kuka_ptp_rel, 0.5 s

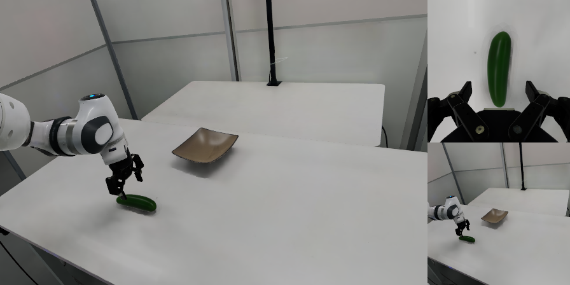R joints 10 0 12 -130 -1 129 100, 478 200 79, -1 1 -100, -98 -21 1, 89. Camera 119 -535 677, 63 57 -53, 57 -80 -18

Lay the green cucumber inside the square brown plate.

PTP_REL {A1 0.16, A2 1.14, A3 0.06, A4 -0.91, A5 -0.39, A6 2.01, A7 0.52}
